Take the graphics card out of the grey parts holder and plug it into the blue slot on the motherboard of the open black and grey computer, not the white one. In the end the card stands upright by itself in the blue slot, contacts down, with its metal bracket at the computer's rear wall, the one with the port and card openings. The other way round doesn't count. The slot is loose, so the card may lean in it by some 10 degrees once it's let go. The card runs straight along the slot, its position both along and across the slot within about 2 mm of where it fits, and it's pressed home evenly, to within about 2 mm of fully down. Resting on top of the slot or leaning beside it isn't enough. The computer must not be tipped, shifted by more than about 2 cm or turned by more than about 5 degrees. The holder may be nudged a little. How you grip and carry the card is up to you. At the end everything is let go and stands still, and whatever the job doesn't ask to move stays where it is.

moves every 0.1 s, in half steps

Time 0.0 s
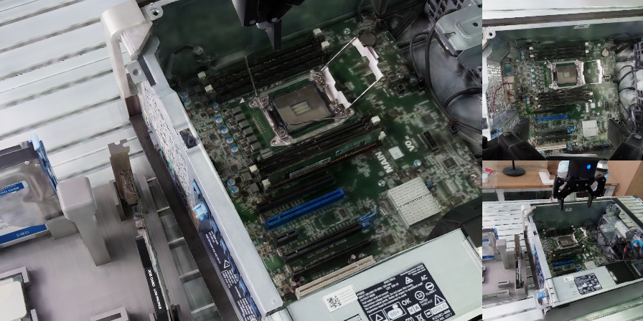C561 R521630353504600507595494532088

R500500502516500506460
R500500502529498511460
R500498500525498511460
R498498500510500505461
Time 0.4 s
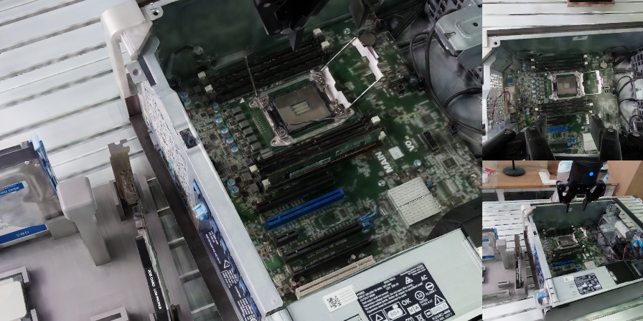C561 R521630353499598520595494532050

R500500500500502500477
R500500500500500500483
hold
hold
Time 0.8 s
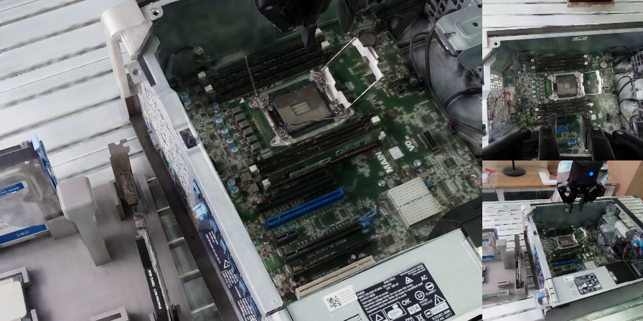C561 R521630353499598520595494531030

hold
R489498489502500500500
R464498458508500503500
R424502416513500507500
